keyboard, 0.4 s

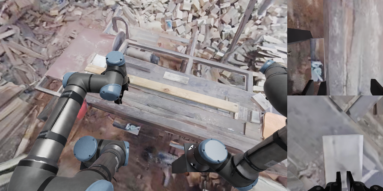R 842 901 506, -1 100 -1, 91 1 41, 13. L -101 786 441, 2 100 0, 34 -1 94, 88. Camera 991, 2 87 50, 100 -2 0

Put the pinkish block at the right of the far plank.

R> a1 f14 w1 z67
